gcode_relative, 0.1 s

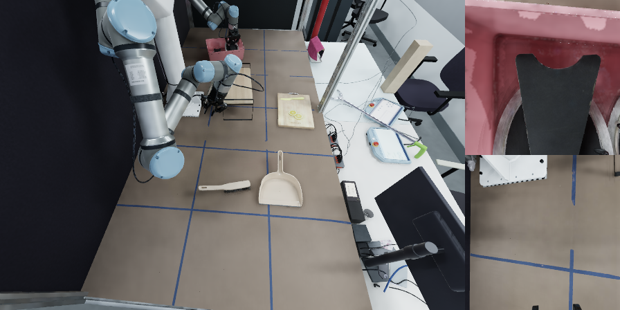R 258 -368 276, -43 -2 -90, 90 3 -43, 36. L 304 706 76, -7 20 -98, -95 -32 0, 41. Camera 438 -1128 1014, -4 56 -83, 100 7 -1

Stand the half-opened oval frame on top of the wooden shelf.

T1 G91 G1 X0.0 Y0.0 Z0.0 A0.0 B0.0 C0.0 S36.4
T2 G91 G1 X0.0 Y0.0 Z0.0 A0.0 B0.0 C0.0 S1.3
